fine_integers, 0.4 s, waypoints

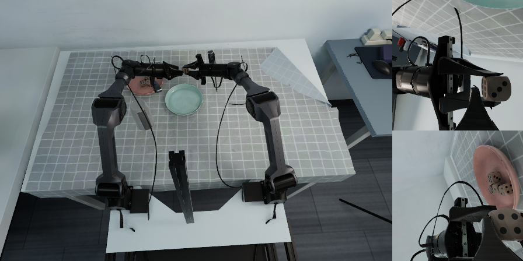R 538 22 127, 31 91 -27, -35 -16 -92, 26. L 527 65 133, 25 -89 -37, 84 39 -37, 49. Camera -196 -7 937, 46 0 -89, -4 -100 -2
53767,2188,12749,-17591,5600,-333,2569,52719,6480,13326,9084,19216,-10834,4896

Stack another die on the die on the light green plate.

51694,264,11749,-17693,8050,933,0,52887,10977,12826,10980,19209,-8425,5002
